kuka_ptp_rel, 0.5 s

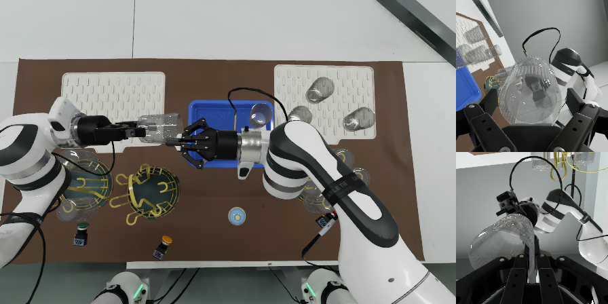R joints 19 15 12 -108 109 120 56, 536 130 317, 6 100 0, -100 6 8, 8. L joints -11 9 12 -115 -89 85 56, 570 180 315, 2 -100 0, -37 -1 93, 88. Camera 449 -1 856, 12 -2 -99, -1 -100 2

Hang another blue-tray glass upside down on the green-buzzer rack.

R: PTP_REL {A1 -0.04, A2 -0.12, A3 -0.03, A4 -0.13, A5 0.05, A6 -0.06, A7 -0.14}
R: GRIP(0.1)
L: PTP_REL {A1 0.01, A2 -0.05, A3 -0.02, A4 -0.01, A5 0.00, A6 0.02, A7 -0.02}
L: GRIP(87.5)
